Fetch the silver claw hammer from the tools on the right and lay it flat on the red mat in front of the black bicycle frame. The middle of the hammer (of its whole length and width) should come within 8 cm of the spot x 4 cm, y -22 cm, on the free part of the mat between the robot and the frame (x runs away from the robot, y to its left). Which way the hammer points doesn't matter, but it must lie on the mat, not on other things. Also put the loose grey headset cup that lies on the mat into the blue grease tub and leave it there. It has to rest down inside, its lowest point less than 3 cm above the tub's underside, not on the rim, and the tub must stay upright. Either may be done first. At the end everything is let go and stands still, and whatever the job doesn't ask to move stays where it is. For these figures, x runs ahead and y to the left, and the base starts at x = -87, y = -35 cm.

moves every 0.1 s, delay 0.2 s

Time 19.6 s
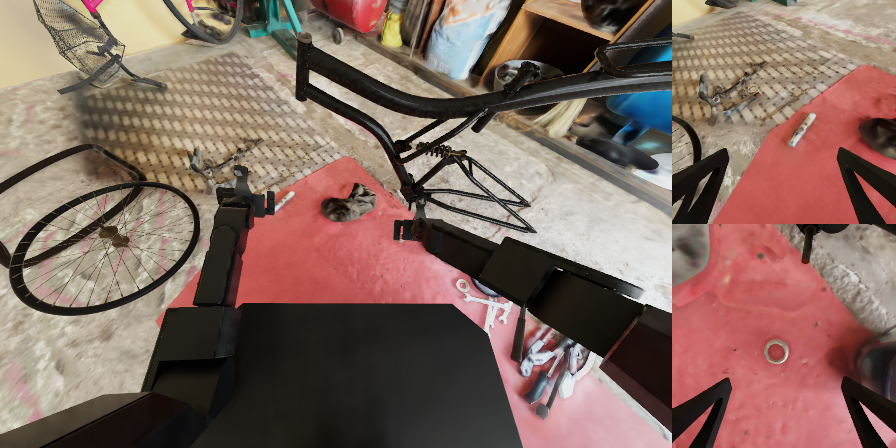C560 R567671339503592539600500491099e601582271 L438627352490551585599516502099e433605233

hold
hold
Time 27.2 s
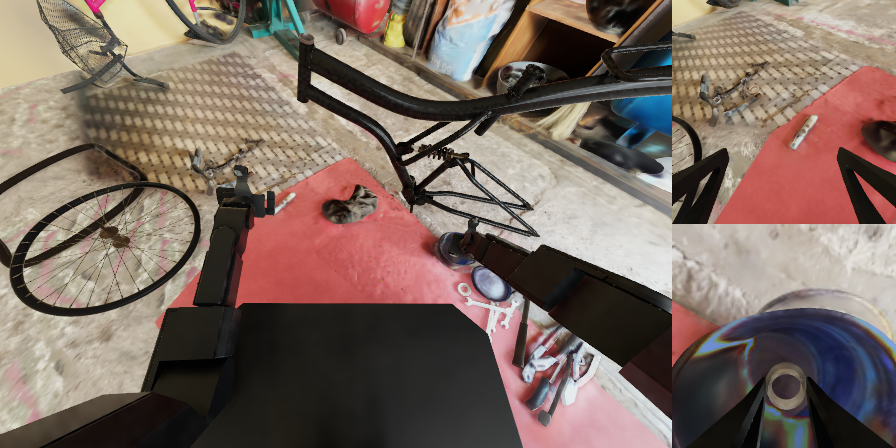C560 R611685328511596526593499462035e608580266 L438627352490551585599516502099e433605233

hold
hold
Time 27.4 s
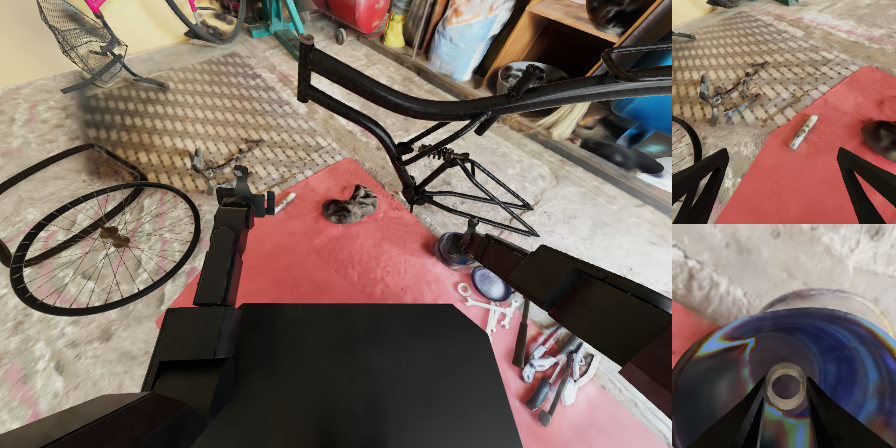C560 R611685328511596526593500462035e608580266 L438627352490551585599516502099e433605233

R501500500500500500514
R501499500500500500513
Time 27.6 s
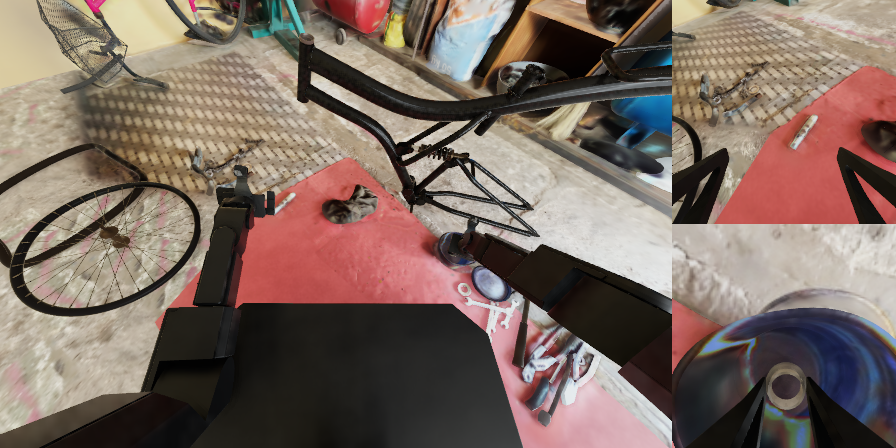C560 R611685328511596526593500462035e608580266 L438627352490551585599516502099e433605233

R500485500500500500511
R501470500
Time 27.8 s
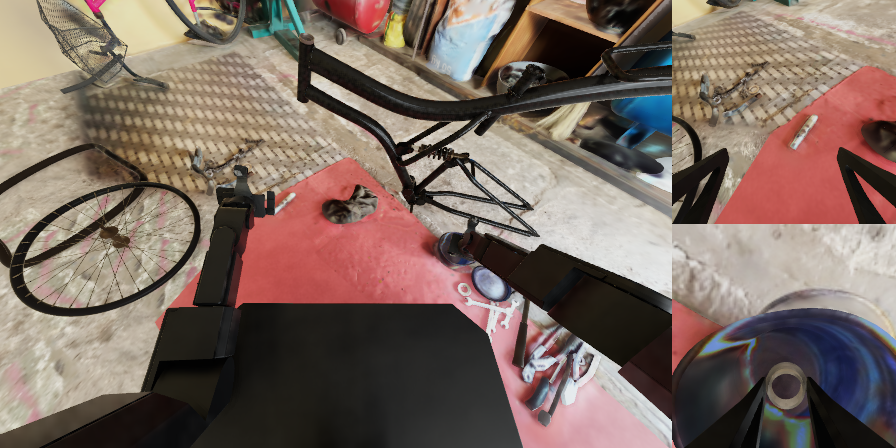C560 R611685328511596526593500462041e608580266 L438627352490551585599516502099e433605233

R502450496502499501500
R512439485
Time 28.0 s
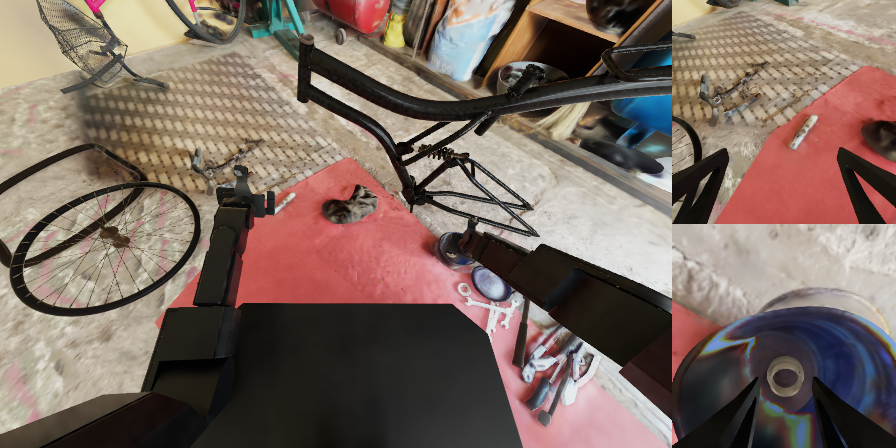C560 R609682329512596526592499462047e610579265 L438627352490551585599516502099e433605233

R524460464502501502500
R532482452503502502500
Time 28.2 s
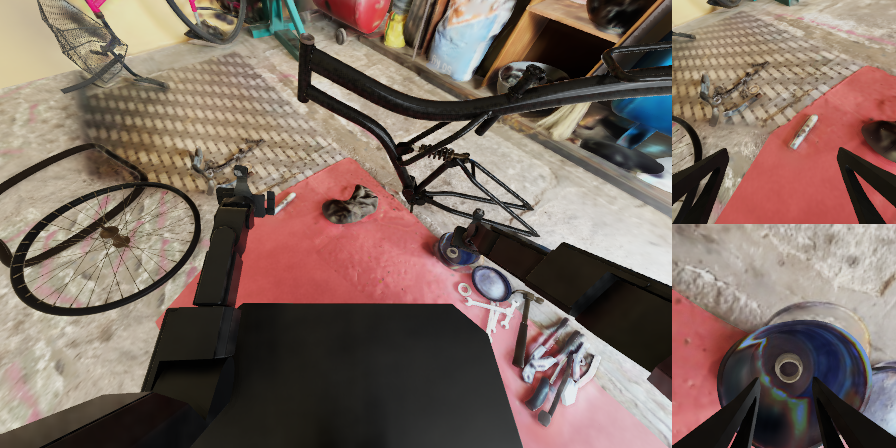C560 R611672328513596526592498461047e617575261 L438627352490551585599516502099e434605233

R541506435500504500500
R548512432499504499500
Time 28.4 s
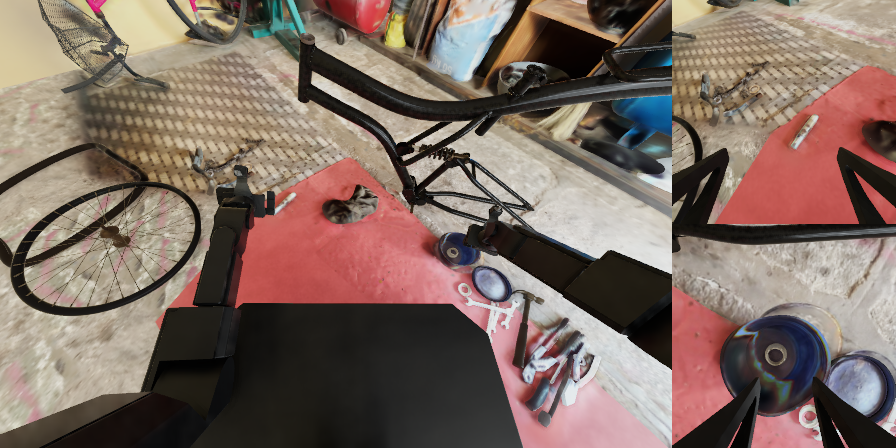C560 R616664324512595529592501460047e625569253 L438627352490551585599516502099e433605233

R550510437500505499500
R551508441500506499500
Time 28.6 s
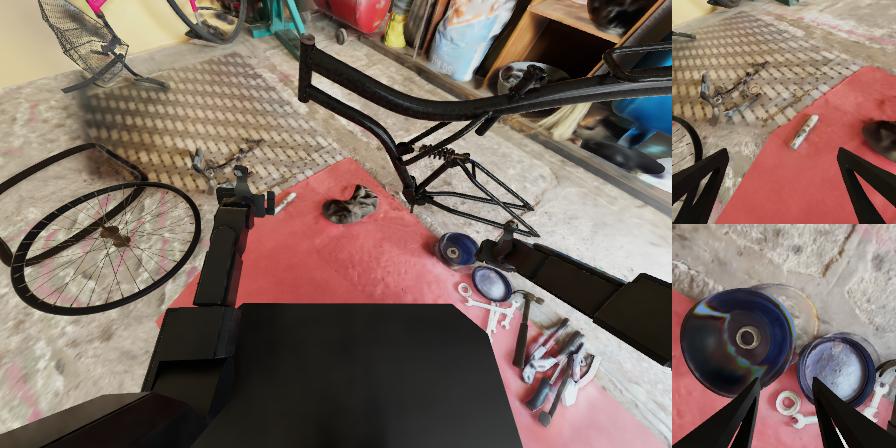C560 R624667311513595529591501458047e630567245 L438627352490551585599516502099e433605233

R553509439499506498500
R555510437499506497500
